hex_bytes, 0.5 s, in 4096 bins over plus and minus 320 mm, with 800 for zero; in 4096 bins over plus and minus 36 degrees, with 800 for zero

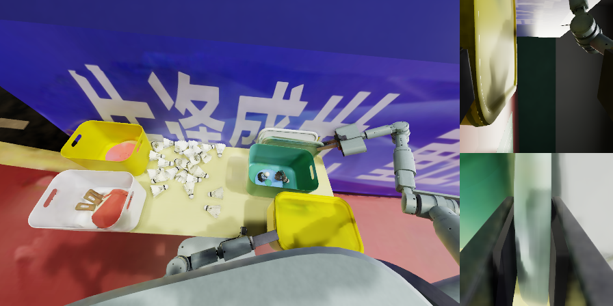R 513 651 465, -76 64 7, 8 0 100, 12. L 181 610 44, 96 -1 27, 0 -100 -1, 67. Base. Head -11 58. Camera 850, 5 85 53, 100 -6 0

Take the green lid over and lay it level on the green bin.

80280F80280980180CFFF8008008008008008003AA800800800800800
